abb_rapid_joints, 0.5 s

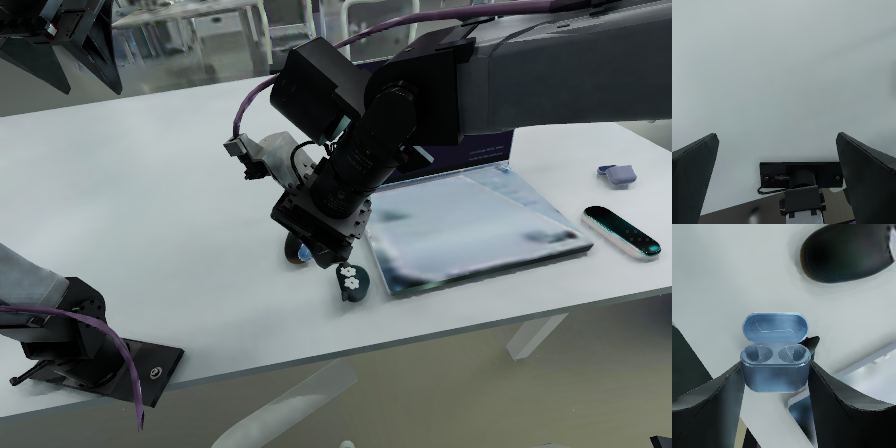R joints 69 125 111 -43 -7 -10, 173 100 108, 9 55 -83, 99 -15 1, 45. L joints 10 86 110 -88 4 10, 273 443 299, 44 1 -90, -1 -100 -1, 87. Camera -79 6 420, 67 20 -71, 20 -98 -9
T_ROB_R: MoveAbsJ [69.3,125.3,111.4,-42.9,-6.5,-10.1], vmax, fine, tool0;
T_ROB_R: g_MoveTo 45.5;
T_ROB_L: MoveAbsJ [10.3,85.9,109.9,-88.0,4.3,10.0], vmax, fine, tool0;
T_ROB_L: g_MoveTo 87.0;

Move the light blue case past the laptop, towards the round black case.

T_ROB_R: MoveAbsJ [76.6,145.3,130.5,-43.7,-12.2,-18.5], vmax, fine, tool0;
T_ROB_R: g_MoveTo 0.0;
